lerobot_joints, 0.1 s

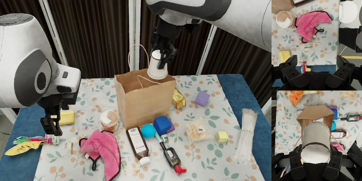R joints 15 4 0 -106 15 108 36, 541 -44 339, -8 23 -97, -94 -34 0, 55. L joints 0 -40 1 -154 0 112 45, 325 253 290, -3 0 -100, -100 -1 3, 85. Camera -9 29 818, 65 0 -76, 0 -100 0
{"right_j1.pos": 14.8, "right_j2.pos": 4.3, "right_j3.pos": 0.2, "right_j4.pos": -105.8, "right_j5.pos": 14.9, "right_j6.pos": 108.1, "right_j7.pos": 35.6, "right_grip.pos": 65, "left_j1.pos": -0.4, "left_j2.pos": -39.8, "left_j3.pos": 0.9, "left_j4.pos": -153.9, "left_j5.pos": 0.4, "left_j6.pos": 112.3, "left_j7.pos": 44.9, "left_grip.pos": 100}

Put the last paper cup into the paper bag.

{"right_j1.pos": 14.9, "right_j2.pos": 5.0, "right_j3.pos": 0.3, "right_j4.pos": -108.3, "right_j5.pos": 15.1, "right_j6.pos": 111.5, "right_j7.pos": 35.0, "right_grip.pos": 65, "left_j1.pos": -0.4, "left_j2.pos": -39.8, "left_j3.pos": 0.9, "left_j4.pos": -153.9, "left_j5.pos": 0.4, "left_j6.pos": 112.3, "left_j7.pos": 44.9, "left_grip.pos": 100}
